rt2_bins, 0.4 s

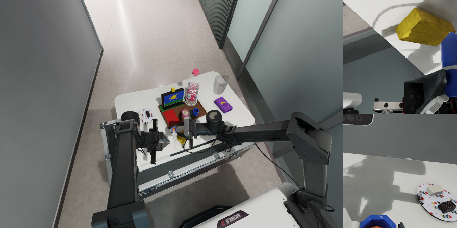R 440 80 103, 43 88 -20, 87 -35 34, 22. L 385 130 124, -2 -69 -72, 88 -36 32, 0. Camera 142 209 709, 52 -20 -83, -37 -93 0

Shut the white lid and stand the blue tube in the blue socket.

0 128 128 128 128 128 128 255 128 122 122 128 128 128 255
